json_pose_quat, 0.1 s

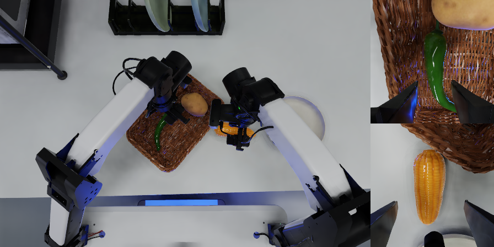R 315 -171 90, -1 -1 -100, 99 -16 -1, 73. L 354 39 92, -1 0 -100, -64 -77 1, 38. Camera 154 -20 767, 24 0 -97, -1 -100 0
{"right": {"position": [0.315, -0.171, 0.090], "rotation": [0.001, -0.760, -0.650, 0.005], "gripper": 0.073}, "left": {"position": [0.354, 0.039, 0.092], "rotation": [0.000, 0.941, -0.339, -0.007], "gripper": 0.038}}

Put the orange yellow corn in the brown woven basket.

{"right": {"gripper": 0.074}, "left": {"position": [0.355, 0.039, 0.097], "rotation": [0.000, 0.941, -0.339, -0.010], "gripper": 0.039}}
